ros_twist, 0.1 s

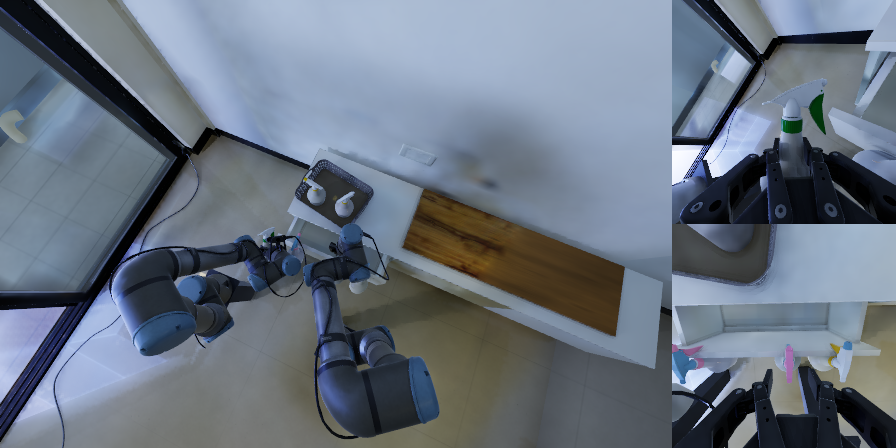R 361 -189 507, -12 1 -99, -4 -100 0, 56. L 272 177 443, 16 65 -74, 53 -69 -49, 36. Camera 205 -219 1640, 24 10 -96, 37 -93 0

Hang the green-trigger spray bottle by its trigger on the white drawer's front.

right_twist: {linear: {x: 0.000, y: 0.000, z: 0.000}, angular: {x: 0.00, y: 0.00, z: 0.00}}
right_gripper: {position: 0.056}
left_twist: {linear: {x: -0.124, y: -0.231, z: 0.083}, angular: {x: 0.12, y: -0.21, z: -0.98}}
left_gripper: {position: 0.000}
